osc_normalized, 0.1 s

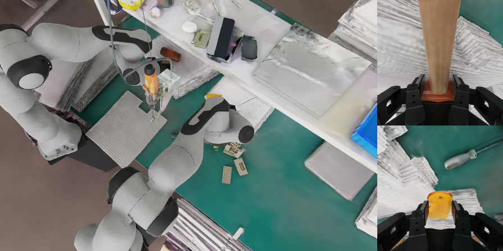R 674 -35 179, 13 62 -77, -98 20 0, 36. L 605 297 178, 61 31 -73, -47 89 -1, 43. Camera 325 -323 1369, 16 23 -96, 83 -56 0

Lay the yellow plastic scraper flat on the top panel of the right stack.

[0.068, 0.050, -0.004, -0.003, 0.008, -0.045, 0.99, 0.000, 0.000, 0.000, 0.000, 0.000, 0.000, 0.00]
